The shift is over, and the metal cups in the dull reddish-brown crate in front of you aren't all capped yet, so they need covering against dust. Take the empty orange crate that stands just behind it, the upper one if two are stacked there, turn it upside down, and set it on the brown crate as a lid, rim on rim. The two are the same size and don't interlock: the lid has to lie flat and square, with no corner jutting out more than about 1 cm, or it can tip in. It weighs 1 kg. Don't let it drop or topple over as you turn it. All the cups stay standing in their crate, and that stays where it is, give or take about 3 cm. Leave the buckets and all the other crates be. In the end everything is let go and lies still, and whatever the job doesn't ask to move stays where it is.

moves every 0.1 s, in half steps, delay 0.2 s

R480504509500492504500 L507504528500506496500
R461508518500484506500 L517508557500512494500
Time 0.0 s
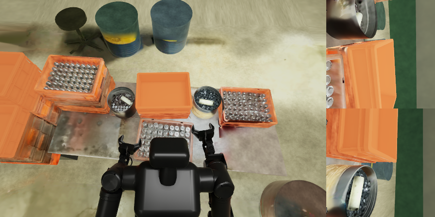C566 R564771347488528595599499513107e575754209 L451771324516527595599501483107e434730190

R459506520500484506500e552510531 L515502565504514496500e433560562
R459508522500484508500e564508537 L516500567504514494500e426556570
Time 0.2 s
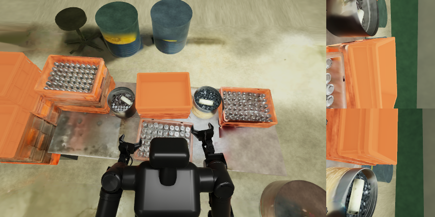C566 R561773349482528594598501519107e578755211 L453773329520528594598498479107e431734194

R457510524502478508500 L522510569502518494500
R461510524502480506500 L517504565504516494500
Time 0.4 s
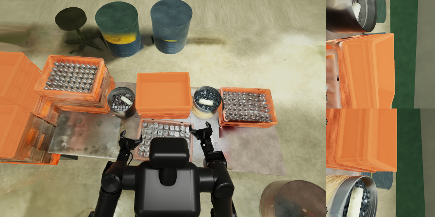C566 R557773351476527593597504524107e582756214 L454774335525527593597496475107e425740200

R465510526500480508500 L515506565504518492500
R461512528501478510500e537512550 L516510567501520490500
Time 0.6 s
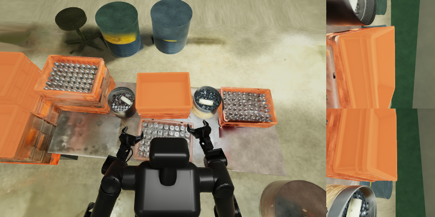C566 R553775353469526591595506531107e586757218 L456775341532526591595493469107e421746207

R473510525502482508500e536508544 L509508558502514494500
R479510523502482506500 L507506550504514494500
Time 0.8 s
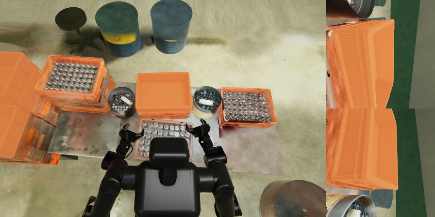C566 R550776355462525589593509537107e587758221 L458776346538525589593490464107e420749212

R481512523500482508500 L508510542502514492500
R485510523500484506500 L504508540502512494500
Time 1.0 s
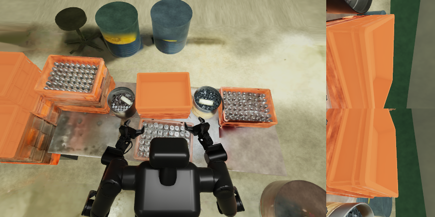C566 R547778357454523586589512544107e591760226 L459777352545523586589487457107e418753220

R489506517500488504500 L504504530502510496500
R491504515502490504500 L501506524502508498500
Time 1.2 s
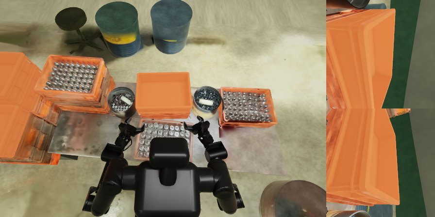C566 R546779359449522583586514549107e592760229 L459778355548522585588485454107e417755223

R493506514502490504500 L503506520502508496500
R495508512500490504500 L501506516500508496500
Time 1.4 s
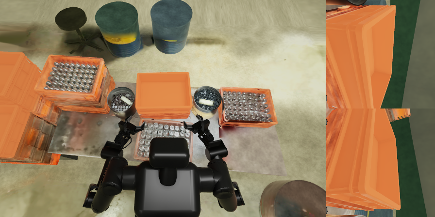C566 R544779361445521581583516553107e593761232 L460779358552521583585484451107e416757227

R497504512500490504500 L501504516500508496500
R497504512500490504500 L501506516502508496500
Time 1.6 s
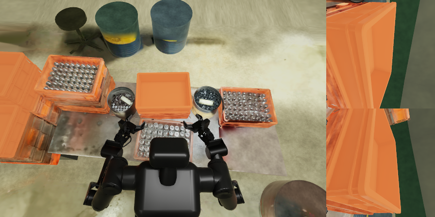C566 R544780362442520579581517556107e593762234 L460780359555520581584482448107e416758230

R497504512500492504500 L501506516502506498500
R497504510500494504500 L501504512500504498500
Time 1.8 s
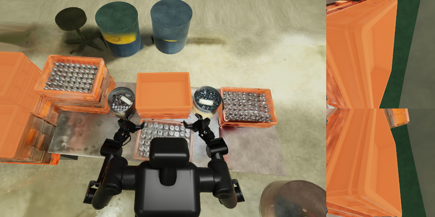C566 R544781363439519577579518559107e594762236 L460781361557519580582481446107e415758232

R496502504 L500500506
hold
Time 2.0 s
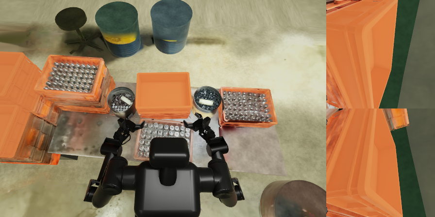C566 R544782364437518575577519560107e594762238 L460781362559518579581480444107e415759233

hold
hold
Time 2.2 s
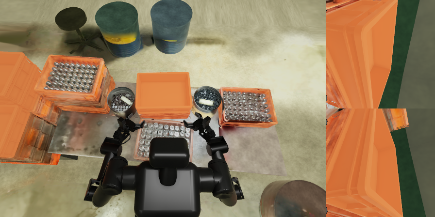C566 R544782364437518575577519560107e594762238 L460782362559518579581480444107e415759234

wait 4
R494506530 L499506528
R489512559 L499512556
R489508557 L499508556
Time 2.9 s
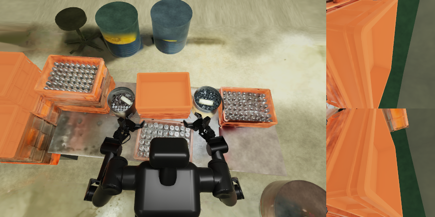C566 R543782365436518575577520561107e594763240 L460782363559518579581480444107e415759235

R487506551 L503506552
R485510549 L505510550
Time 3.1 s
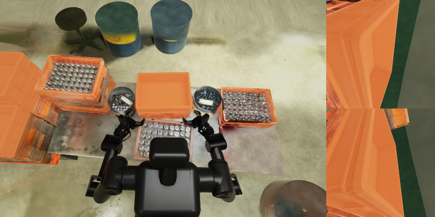C566 R542784372436518575577520561107e592764246 L460784370559518579580480444107e416761241

R486506539 L504506540
R486502531 L508504532
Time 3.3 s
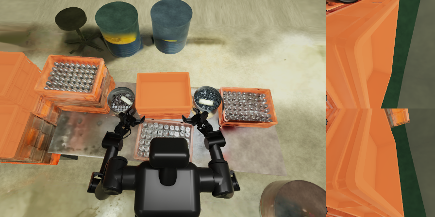C566 R540785377436518575577520561107e591765251 L460785374559518579580480444107e417762246

R485504525 L511506525
R487504521 L511504521
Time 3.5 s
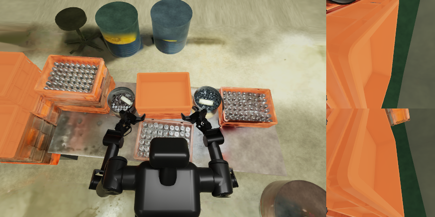C566 R539785380436518575577520561107e590766254 L461785377559518579581480444107e418763249

R487500511 L513500511
R484498503e506498508 L516500503
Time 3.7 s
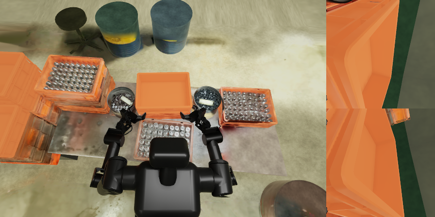C566 R538786381436518575577520561107e589766256 L462786379559518579580480444107e418764251

R484500499e508496506 L516500499
R482498493 L516498497
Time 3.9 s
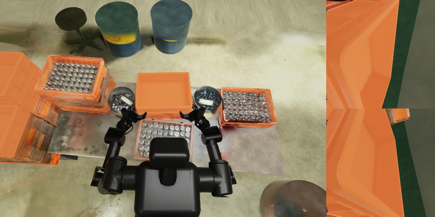C566 R537786383437518576578520560107e589766257 L463786380559518579581480444107e419764252

R482498493 L516498497
R478496491 L520496493
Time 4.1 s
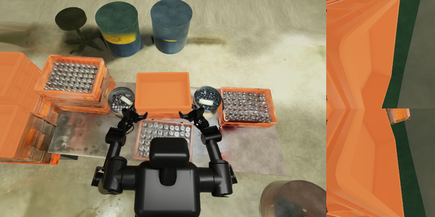C566 R536786382437518576578519560107e589766257 L464786380559518579581481444107e419764252

R480496491 L520496493
R480496491 L518496493
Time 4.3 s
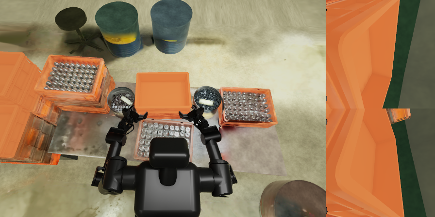C566 R536786382438519576578519559107e589766257 L464786380558519580582481445107e420764251

R480496491500494502500 L518496493
R480496491500494502500 L518496493
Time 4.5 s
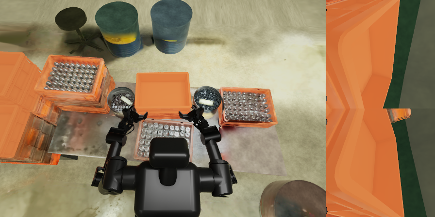C566 R536786382438519576578518559107e589766257 L464786380557519580582481446107e420764251

R480496491 L518496493
R480496491 L518496493
R480496491 L518496493
R480496491 L518496493
R480496491 L518496493
R480496491 L518496493
R480496491 L518496493
R480496491 L518496495
R480496491 L518496495
R480496491 L518496493
R479476487504492504500 L518476493504504498500
R479458483508490504500 L518458493508504498500
R481432479518484507500 L517432487518514497500
R483420477524478509500 L517420481524522495500
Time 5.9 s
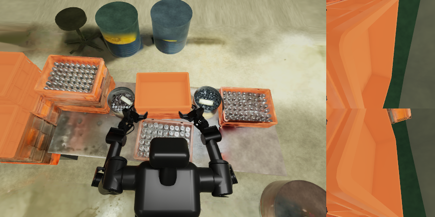C566 R536783382437518575577517561107e591766257 L464783380557518580582483445107e419764251

R483410479526476507500 L515410479526524495500
R483406479524476505500 L515406479526524497500
